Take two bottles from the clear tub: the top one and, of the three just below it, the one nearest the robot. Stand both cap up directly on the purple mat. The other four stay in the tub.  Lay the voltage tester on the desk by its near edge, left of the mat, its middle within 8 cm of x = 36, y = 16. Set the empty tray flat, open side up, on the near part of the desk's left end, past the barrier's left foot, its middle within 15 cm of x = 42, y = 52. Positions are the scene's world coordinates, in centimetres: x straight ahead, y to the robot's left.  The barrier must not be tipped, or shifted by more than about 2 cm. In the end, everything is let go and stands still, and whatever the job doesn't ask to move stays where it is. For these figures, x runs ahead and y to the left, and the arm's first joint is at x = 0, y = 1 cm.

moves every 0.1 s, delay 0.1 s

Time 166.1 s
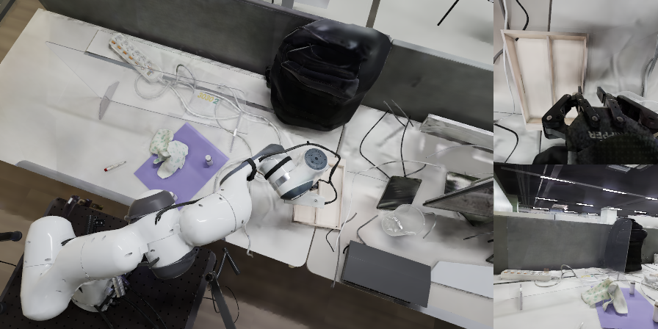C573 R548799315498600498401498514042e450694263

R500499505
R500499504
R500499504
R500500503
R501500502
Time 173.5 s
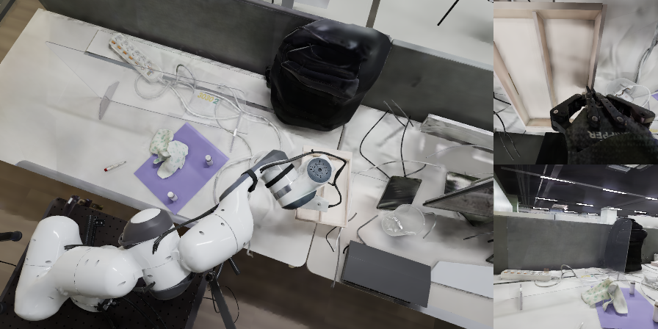C573 R550787318501599515401499515005e451689251

R503501501
R503501501
R503501501
R503501501
R503501501
R503501501
R494494503
R485487505
R467476509
R450466510
R441467508
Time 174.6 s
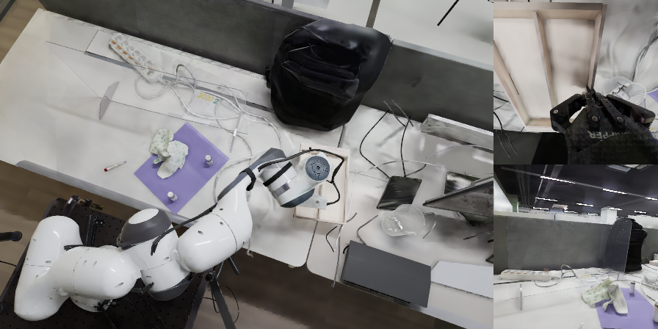C573 R547785320501599516401499514005e450686250

R437472503498503499495
R438480498497504499495
R438489496497505499495
R438495495498505499495
R439498496499505499495
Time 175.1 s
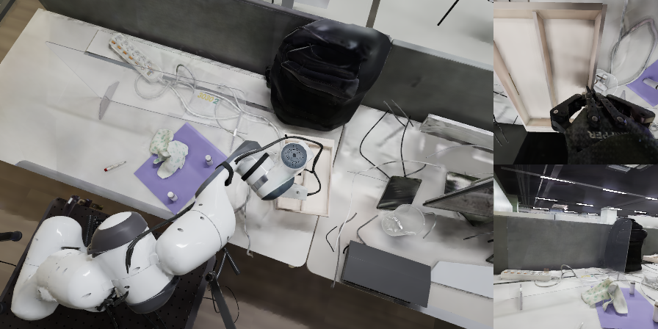C573 R530776326501599516401499514005e443670246

R439499496499505499495
R439499495498505499495
R440498495498505499495
R440497496498504498495
R441497496499504498495
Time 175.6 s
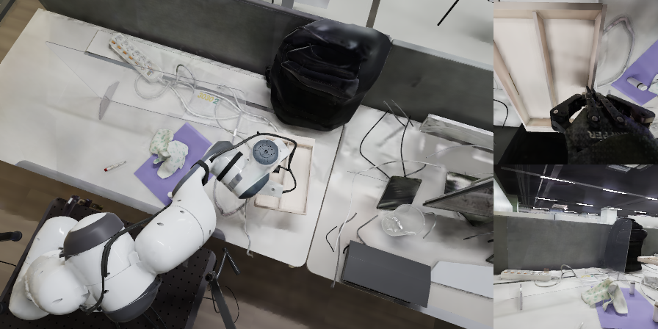C573 R511776328500599516401498516005e435659244

R442497495499505498495
R442498494498505498495
R442499494498505498495
R442499494498505498495
R442499494498505498495
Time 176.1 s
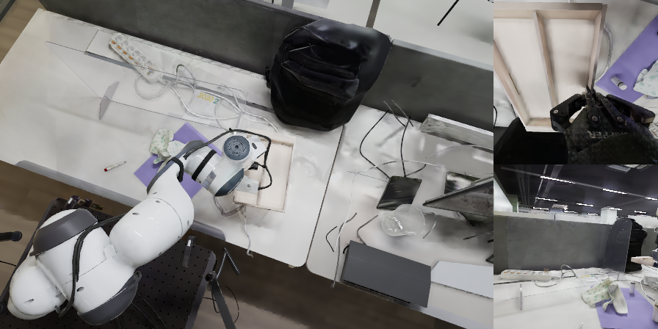C573 R493776331501599516402498518005e427651245

R443499494498505498495
R445499493498505498495
R445500493498505498495
R445501492498505498495
R446501492498505498495
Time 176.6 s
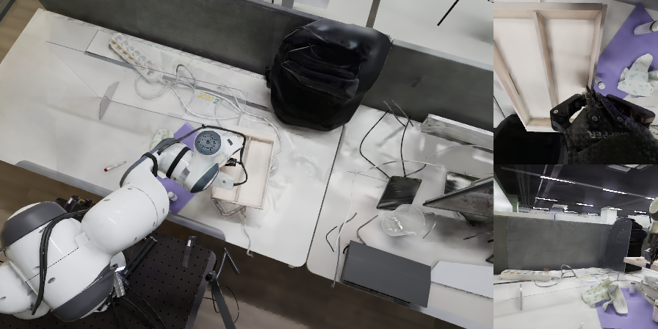C573 R474775334501599516402497520005e417644247

R446502492498505497495
R447502492498505497495
R449503491498505497495
R449504491498505497495
R450505491497506497495
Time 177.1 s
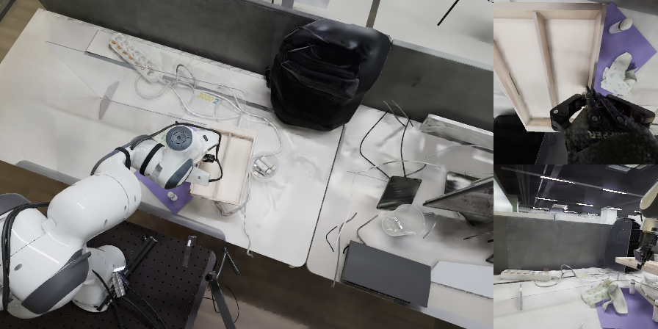C573 R455774338500599517402497521005e406638250

R452506490497506497495
R453507490497506497495e444487522
R454508490497505496495e454489515
R457510488496504496495
R457513488496504496495
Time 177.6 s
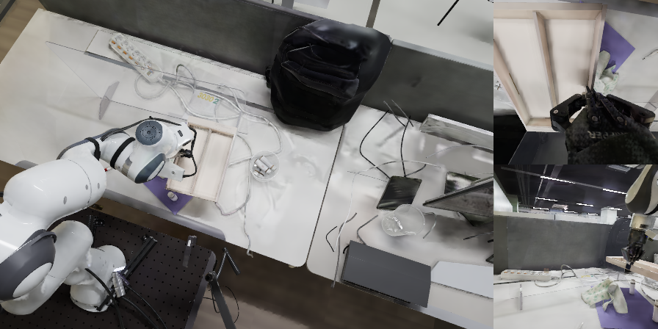C573 R435772341501598518403496524005e393633254

R456512490497505498495
R455510493498505499495
R453508496499504500495
R450507498500504500495
R449506499501504501495
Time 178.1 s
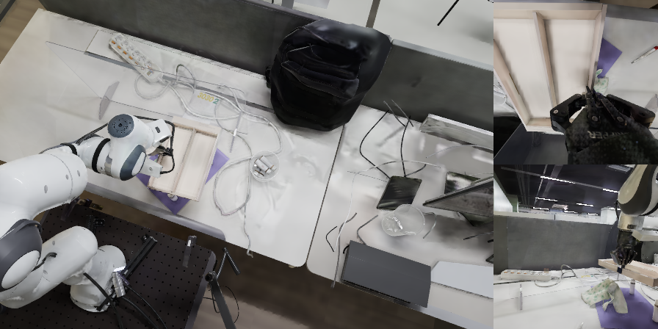C573 R420774343505599513404501526005e387632255

R449506498501504501495
R449506498501504501495
R450506497501504501495
R450506497500503501495
R450506497500503501495
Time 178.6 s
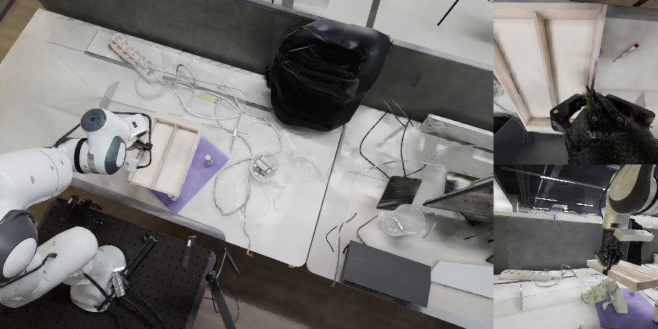C573 R402774348505599514404501528005e384632256

R451506497500503501495
R450507498
R450508498
R452508499
R454509500
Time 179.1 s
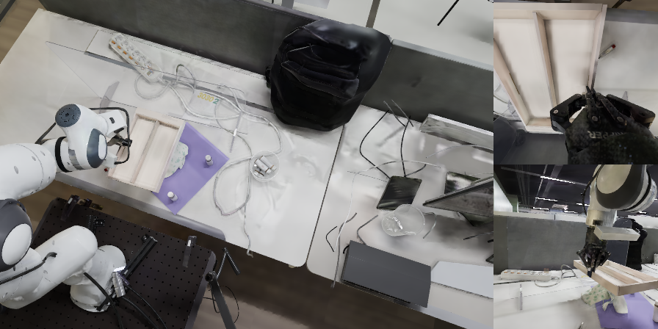C573 R383773352504599516404499529005e381632257

R456510503498503499495
R457510504498503499495
R457511506497503499495
R458512506497503498495
R459513506497503498495
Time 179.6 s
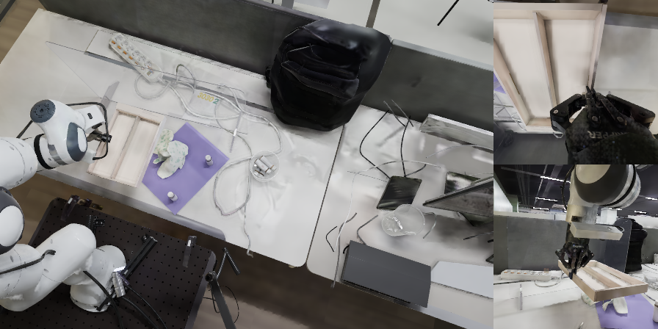C573 R365772356502599517404497528005e375632260

R460513506497504497495
R460513506496504497495
R461513506496504497495
R461513506496504497495
R462513507496504497495
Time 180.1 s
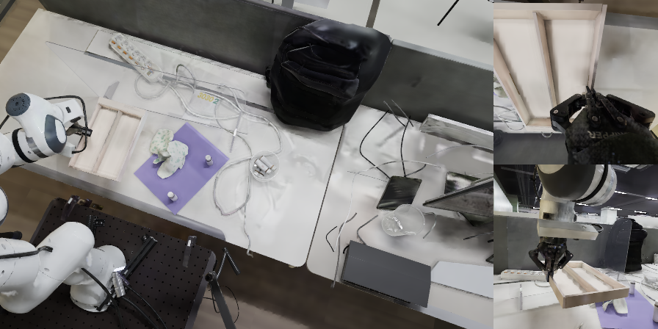C573 R347772362501598518404496527005e366633265

R463513507496504497495e460511515
R463514507496504497495e458512514
R463514508496504496495
R466514510496503496495
R468513511496503496495
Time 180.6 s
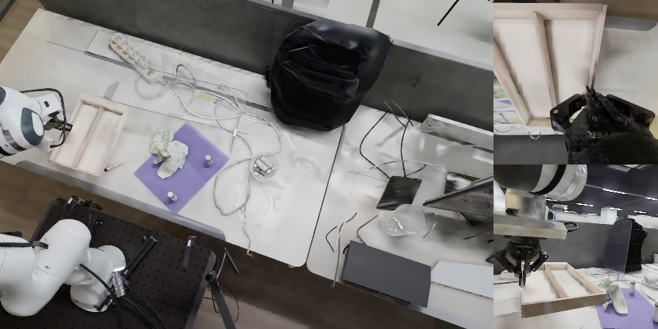C573 R328772367501598517404496528005e355636269

R468513512496504496495
R467514511496504496495
R466514511497504496495
R465515511497504496495
R466516511497505496495
